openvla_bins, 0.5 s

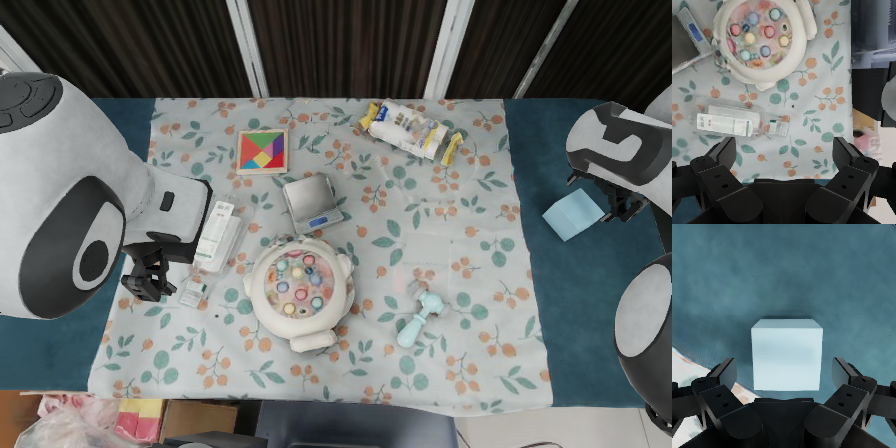R 505 -49 841, 3 41 91, 50 79 -36, 85. L -223 47 593, 2 41 91, -13 91 -40, 85. Camera 857, -2 -41 -91

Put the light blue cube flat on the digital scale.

129 146 165 128 128 128 255 128 128 128 128 128 128 255
